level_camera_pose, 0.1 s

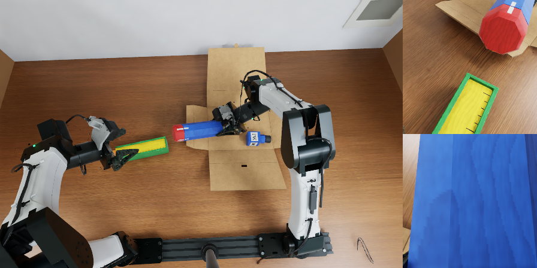R 49 737 317, -83 49 -27, -28 6 96, 53. L -223 641 230, 73 51 45, 60 -16 -79, 82. Camera 797, -1 93 37, 100 1 0
R512684329417549473472506596053 L444660308573551545560484421082

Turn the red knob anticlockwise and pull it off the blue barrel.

R511680331413543475472500596012 L450658311586539533537496407082
